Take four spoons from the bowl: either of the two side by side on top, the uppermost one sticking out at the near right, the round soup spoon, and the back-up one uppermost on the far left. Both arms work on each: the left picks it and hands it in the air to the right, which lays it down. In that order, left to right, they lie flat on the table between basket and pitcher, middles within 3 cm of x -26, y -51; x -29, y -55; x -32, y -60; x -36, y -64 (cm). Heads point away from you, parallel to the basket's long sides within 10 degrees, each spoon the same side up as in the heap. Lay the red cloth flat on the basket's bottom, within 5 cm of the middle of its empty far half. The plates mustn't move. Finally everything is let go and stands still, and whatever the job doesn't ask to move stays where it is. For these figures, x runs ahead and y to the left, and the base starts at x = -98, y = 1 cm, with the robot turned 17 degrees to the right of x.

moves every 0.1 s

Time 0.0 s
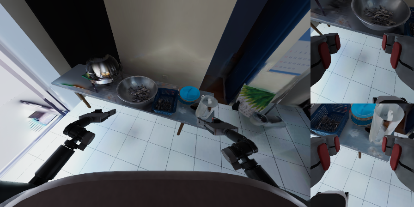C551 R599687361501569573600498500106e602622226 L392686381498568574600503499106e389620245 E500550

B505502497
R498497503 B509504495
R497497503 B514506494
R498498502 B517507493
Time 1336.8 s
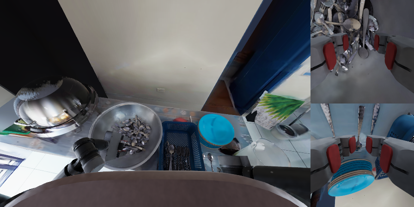C551 R605702272482588544402479503031e566613245 L445702310514595529483531406069e403628233 E500550

hold
hold
L500500500500500500507
hold
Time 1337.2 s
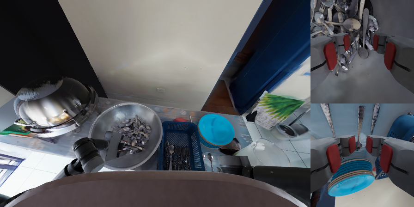C551 R605702272482588544402479503034e566613245 L445702310514595529483531406064e403628233 E500550

R500501500500500500505
L500501500500500500505
hold
R500500500500500500507
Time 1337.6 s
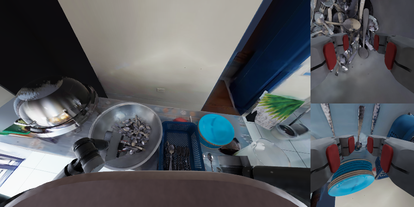C551 R605702272482588544402479503036e566613245 L445702310514595529483531406068e403628233 E500550

hold
hold
L500500500500500500506
hold
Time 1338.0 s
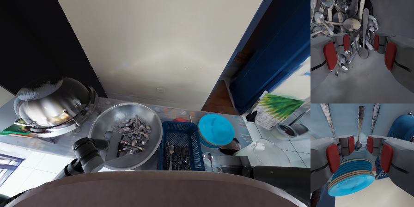C551 R605702272482588544402479503034e566613245 L445702310514595529483531406065e403628233 E500550

hold
L500501500500500500506
hold
hold
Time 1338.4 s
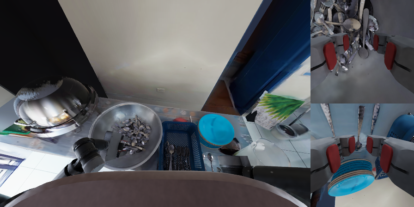C551 R605702272482588544402479503032e566613245 L445702310514595529483531406067e403628233 E500550

L500500500500500500505
R500501500500500500506
hold
hold
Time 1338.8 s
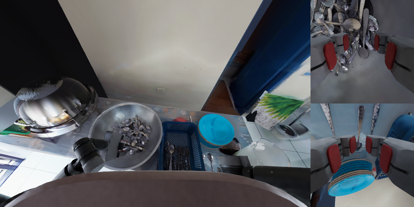C551 R605702272482588544402479503033e566613245 L445702310514595529483531406065e403628233 E500550

R500500500500500500505
L500500500500500500506
hold
L498504502495501497460
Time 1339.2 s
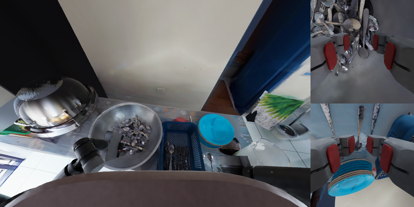C551 R605702272482588544402479503034e566613245 L445702310514595529483531406064e403628233 E500550

L497508503492502494463
L495504505495501496500
L495503504496501497508
R500501500500500500505 L497506503494501495500
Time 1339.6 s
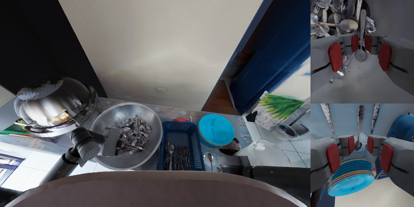C551 R605702272482588544402479503037e566613245 L445705310521596519482523404022e400627239 E500550

L496506505494501496500
L498505503494501496505
R500500500500500500505 L497504504494501496500
L495505503495501497500
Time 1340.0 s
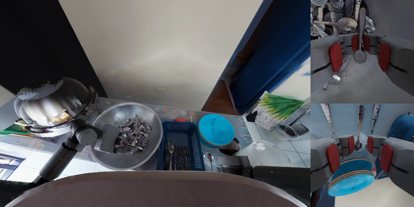C551 R605702272482588544402479503033e566613245 L443707311528595508482514403022e397625248 E500550

L497504504496501497500
L497504502496500497500
L498503503497500497500
L498503502497501497500
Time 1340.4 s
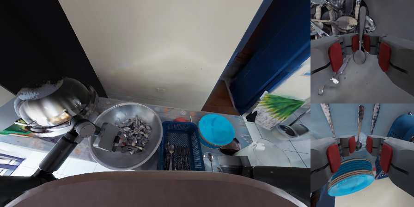C551 R605702272482588544402479503032e566613245 L442709312533594503481509402023e395623252 E500550

L498502502497501498500
L497502502497500498500
L498502502
L498502502499501499500
